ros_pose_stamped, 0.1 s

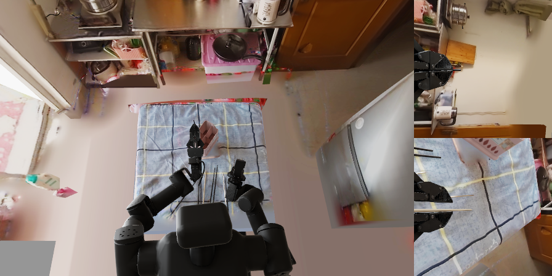R 400 -196 52, 61 -20 -77, -32 -95 0, 18. L 577 35 249, 95 2 31, -1 -100 9, 3. Camera 38 -23 1377, 39 0 -92, -3 -100 -1
right_pose: {position: {x: 0.4002, y: -0.1957, z: 0.0524}, orientation: {x: 0.927, y: -0.153, z: 0.337, w: 0.054}}
right_gripper: {position: 0.0179}
left_pose: {position: {x: 0.5773, y: 0.0354, z: 0.2490}, orientation: {x: 0.588, y: 0.033, z: 0.807, w: 0.031}}
left_gripper: {position: 0.0034}

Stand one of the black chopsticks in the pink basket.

right_pose: {position: {x: 0.4002, y: -0.1957, z: 0.0525}, orientation: {x: 0.927, y: -0.153, z: 0.337, w: 0.053}}
right_gripper: {position: 0.0170}
left_pose: {position: {x: 0.5751, y: 0.0334, z: 0.2247}, orientation: {x: 0.592, y: 0.029, z: 0.805, w: 0.028}}
left_gripper: {position: 0.0000}
